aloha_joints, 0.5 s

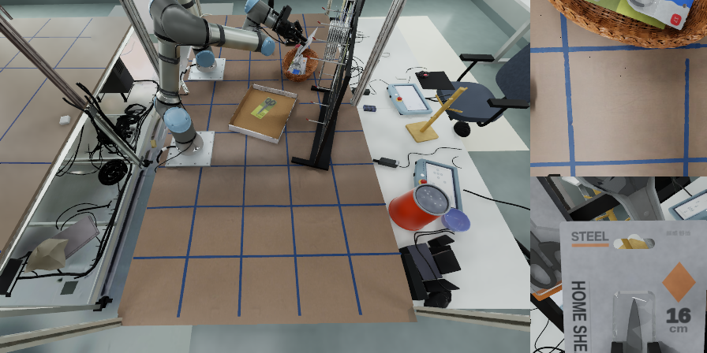R joints 126 -67 92 -169 -132 56, 634 24 379, 87 -21 -45, -42 -80 -43, 16. L joints -74 -84 -94 -92 90 16, 469 371 354, 0 0 -100, 0 -100 0, 87. Camera 433 -1113 997, -1 48 -87, 100 -1 -1
[-1.286, -1.465, -1.648, -1.600, 1.571, 0.278, 1.00, 2.200, -1.170, 1.599, -2.946, -2.304, 0.971, 0.18]

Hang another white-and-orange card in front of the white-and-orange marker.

[-1.286, -1.465, -1.648, -1.600, 1.571, 0.278, 1.00, 2.250, -0.998, 1.395, -3.280, -2.446, 0.414, 0.00]
